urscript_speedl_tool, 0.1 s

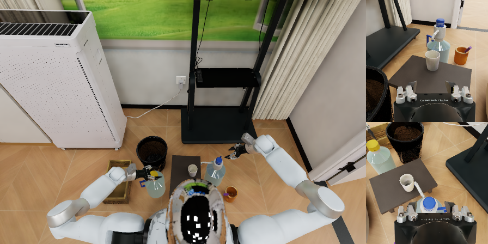R 313 1097 625, -46 85 27, 51 0 86, 61. L -129 1239 555, 79 54 30, 36 0 -93, 64. Camera 1549, 2 78 63, 100 -2 0

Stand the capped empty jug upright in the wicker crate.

speedl(in_tool([0.000, 0.000, 0.000, 0.00, 0.00, 0.00]), a=5) # right
rq_move(101) # right
speedl(in_tool([-0.159, -0.035, -0.219, -0.08, -0.03, 0.06]), a=5) # left
rq_move(122) # left
